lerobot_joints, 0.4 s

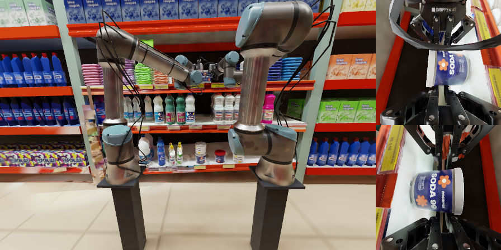R joints 91 -95 114 -186 -76 88, 607 -146 392, 94 25 -21, 21 4 98, 16. L joints 34 -85 105 -189 -57 -103, 591 -29 394, 91 -38 -17, -20 -4 -98, 15. Camera -559 14 277, 97 4 -25, 4 -100 -2
{"right_j1.pos": 90.5, "right_j2.pos": -95.1, "right_j3.pos": 113.7, "right_j4.pos": -186.0, "right_j5.pos": -76.2, "right_j6.pos": 87.8, "right_grip.pos": 18, "left_j1.pos": 34.2, "left_j2.pos": -84.9, "left_j3.pos": 105.4, "left_j4.pos": -188.8, "left_j5.pos": -57.1, "left_j6.pos": -102.7, "left_grip.pos": 17}

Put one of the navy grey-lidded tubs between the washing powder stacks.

{"right_j1.pos": 90.7, "right_j2.pos": -94.9, "right_j3.pos": 114.4, "right_j4.pos": -186.9, "right_j5.pos": -75.8, "right_j6.pos": 87.9, "right_grip.pos": 17, "left_j1.pos": 34.1, "left_j2.pos": -84.6, "left_j3.pos": 106.0, "left_j4.pos": -189.5, "left_j5.pos": -57.5, "left_j6.pos": -102.6, "left_grip.pos": 18}
